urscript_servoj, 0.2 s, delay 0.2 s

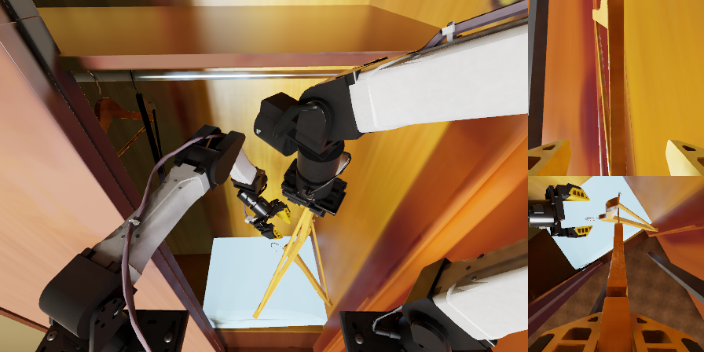R joints 45 79 50 -54 16 76, 203 -90 95, 28 -10 -95, -52 -85 -6, 12. L joints -23 176 114 -31 51 -82, 361 -63 -215, -32 -70 -64, 88 -47 7, 60. Camera -85 -2 437, 73 1 -68, 1 -100 0
servoj([0.7824, 1.3712, 0.8726, -0.9438, 0.2790, 1.3314]) # right
rq_move(223) # right
servoj([-0.4005, 3.0713, 1.9929, -0.5331, 0.8913, -1.4322]) # left
rq_move(92) # left

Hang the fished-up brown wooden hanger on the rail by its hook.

rq_move(255) # right
servoj([-0.4884, 3.1856, 2.1348, -0.5016, 0.9538, -1.5166]) # left
rq_move(101) # left
